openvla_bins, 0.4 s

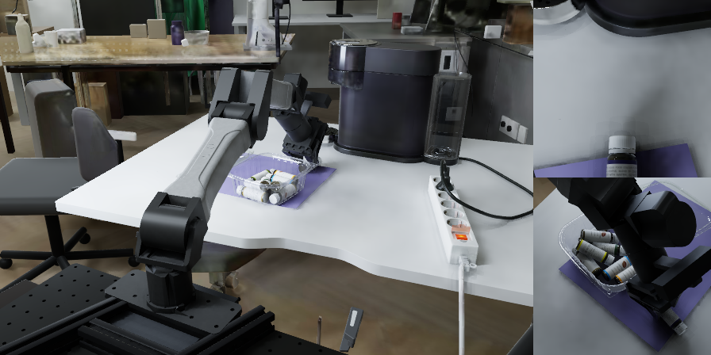R 103 -33 1305, 43 44 79, 80 22 -56, 38. Camera 500, 0 -92 -39

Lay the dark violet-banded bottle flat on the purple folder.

112 100 90 129 129 128 255
